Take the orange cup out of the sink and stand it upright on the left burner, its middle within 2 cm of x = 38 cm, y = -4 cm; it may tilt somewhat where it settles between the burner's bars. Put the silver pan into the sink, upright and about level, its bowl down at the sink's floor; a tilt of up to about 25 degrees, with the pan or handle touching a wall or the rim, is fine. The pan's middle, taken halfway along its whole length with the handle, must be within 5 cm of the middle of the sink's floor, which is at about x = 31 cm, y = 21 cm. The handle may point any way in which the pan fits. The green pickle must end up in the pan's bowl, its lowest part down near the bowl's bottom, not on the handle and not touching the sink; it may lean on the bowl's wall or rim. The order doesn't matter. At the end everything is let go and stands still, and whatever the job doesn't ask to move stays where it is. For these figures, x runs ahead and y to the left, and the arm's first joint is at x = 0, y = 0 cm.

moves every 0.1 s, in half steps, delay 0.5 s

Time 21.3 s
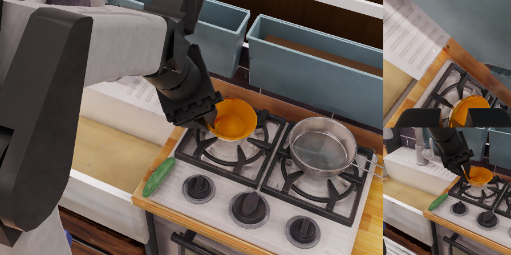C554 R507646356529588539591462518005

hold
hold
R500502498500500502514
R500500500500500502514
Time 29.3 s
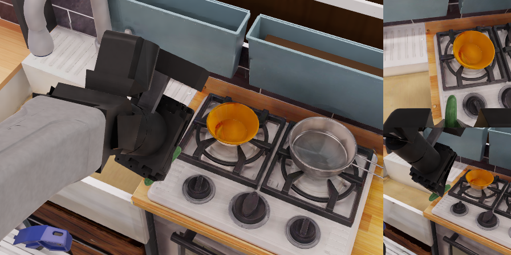C554 R489644338533581549584499445016

hold
hold
hold
R526494505500508498490
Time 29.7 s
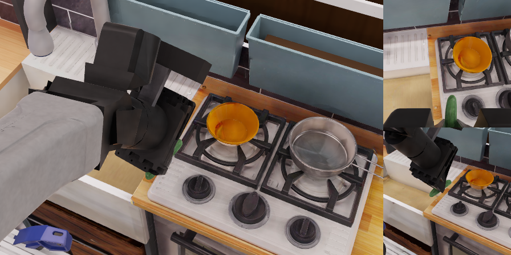C554 R490642338532580550584500446016

R551490508502514496490
R577486510503518494490
R585488511503520494490
R587488515505518494490
R562490521507510495490
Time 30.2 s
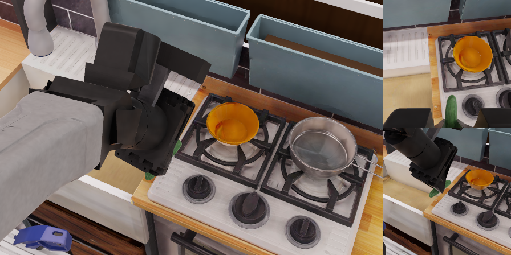C554 R490641338532580550584500446015

R564488525509510495490
R570488526509512493490
R585486529509516493490
R574488524507514493490
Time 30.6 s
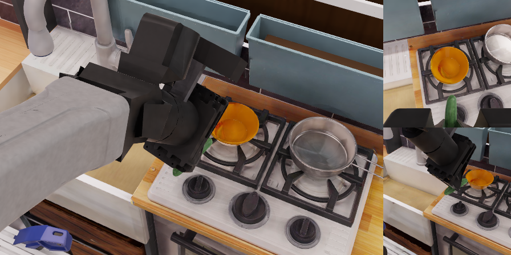C554 R503639338540580545576498435015

R573488528509514493490
R578490526509516493490
R592492526509520491490
R576494522507516493490
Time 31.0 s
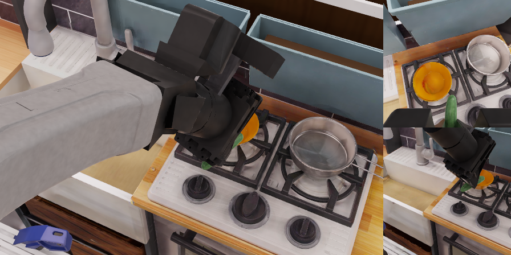C554 R512637339544578544572499430015

R576496524507516491490
R580498527507518491490
R590500526507522491490
R586514523507522493490
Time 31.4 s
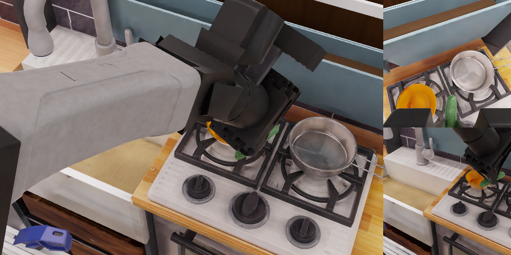C554 R525634341550576541564499423015

R576526518507522493490
R553526514505518492490
R537536510503514492490
R529536509505512492490
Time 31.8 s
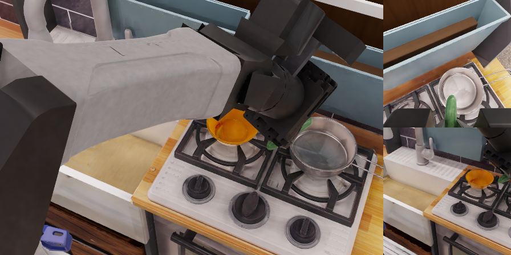C554 R535634344554575539560499420015

R527542509505512492490
R520542502502510496490
R513548495500510498490
R507550491498510500490
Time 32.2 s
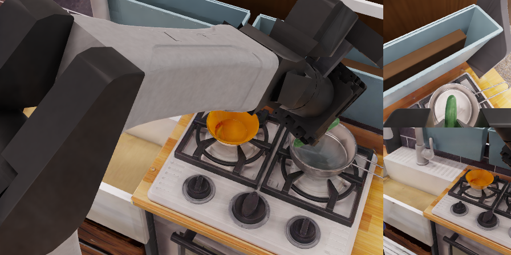C554 R544637346557574537555500416015

R505554490498510500490
R503556490496510502490
R501556488496510502490
R503554488496510500490
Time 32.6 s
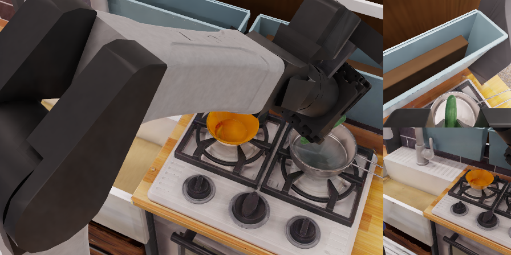C554 R547638349559571539554501416015

R501550488498510500490
R501544488498510500490
R501538488498510500490
R501534486496510500490
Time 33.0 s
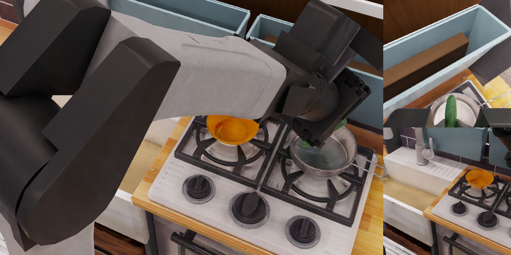C554 R547641349559571539554501416015

R500534486496510502490
R498532486496508502490
R497520492498506502490
R500506498
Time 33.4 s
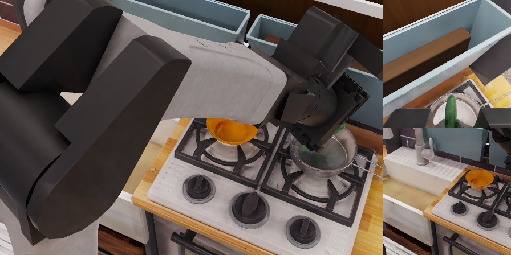C554 R547643350559570539554501416015

R504496502
R502494504
R500496502
hold
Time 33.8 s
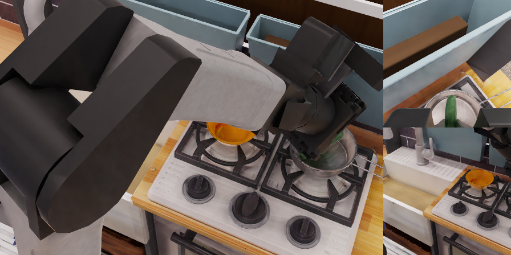C554 R547648347560572535551500414015

hold
R500498502500498500514
R500498502500498500510
R498498502500498500510
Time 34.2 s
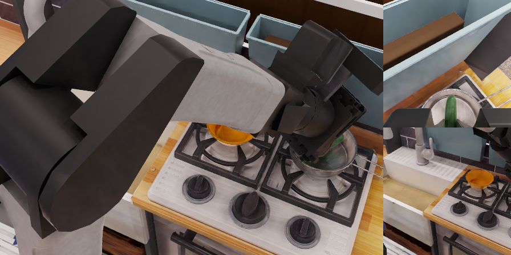C554 R548648348561571535550500413015

hold
hold
hold
hold
R500474502
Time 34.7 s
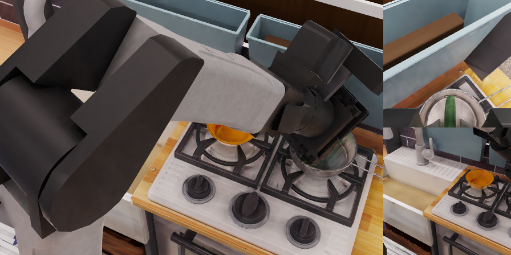C554 R548648348561571535550500413025

R502452502
R504432498500500504500
R506414497501500506500
R510422483500502518500
R510444465499506532500
R503474452496506542500
R489500453493504548500
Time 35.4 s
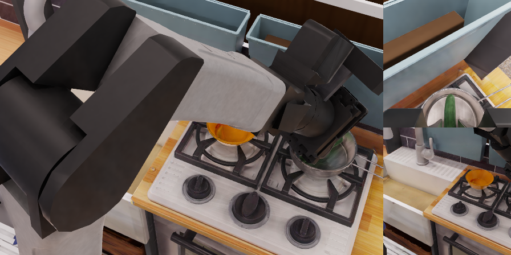C554 R547647347560572534550499413024

R474524461493500548500
R464534476492498541500
R466528480494498538500
R475514485497498532500
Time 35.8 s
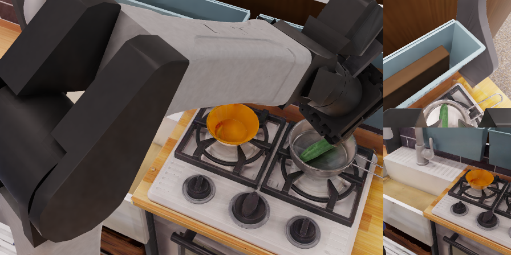C554 R553635346559574533547502412024

R488504485499500528500
R492502483499502526500
R490504483499502528500
R487508489499500524500
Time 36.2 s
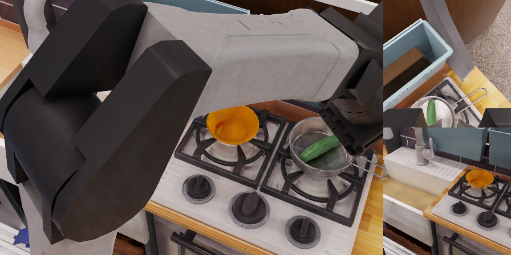C554 R553636339545585528544507410024

R485508492500500520500
R482506496500498516500
R486502500501498512500
R490500503501498510500
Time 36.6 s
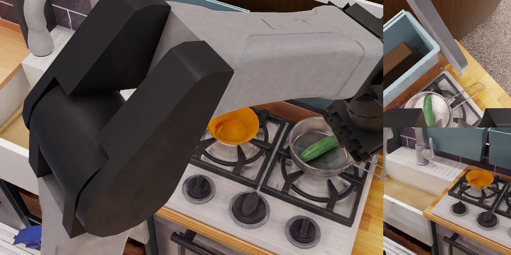C554 R554636337538588527541510409024

R494500503501498508500
R494500501501498506500
R494502499
R496500498
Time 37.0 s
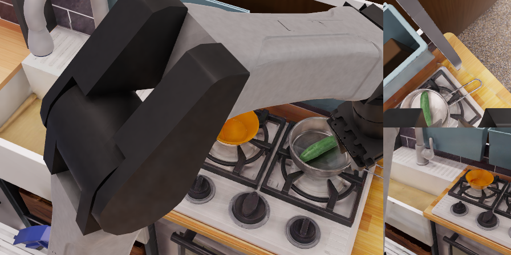C554 R553637336533591526540511409024

hold
hold
hold
hold
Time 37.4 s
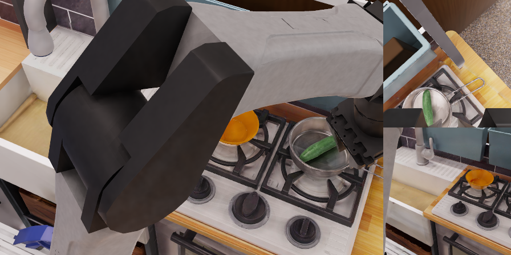C554 R552637336530591527540513409024

R506518503
R508536503
R510552503
R510560503
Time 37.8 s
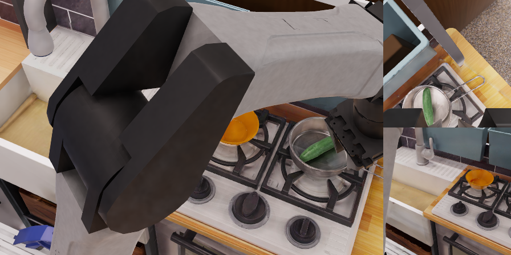C554 R552637336529592527540514409024

R506558501
R504550500
R506536501
R506528503503500494500
R504522500
R502520500
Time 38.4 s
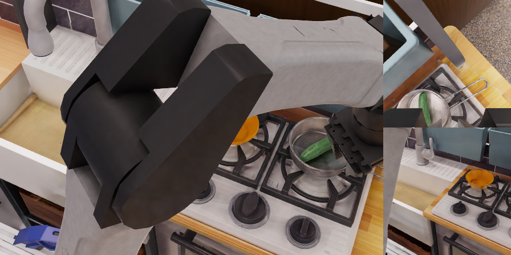C554 R552644336528592526540513409024

R500518498
R498518498
R498518498
R496518498
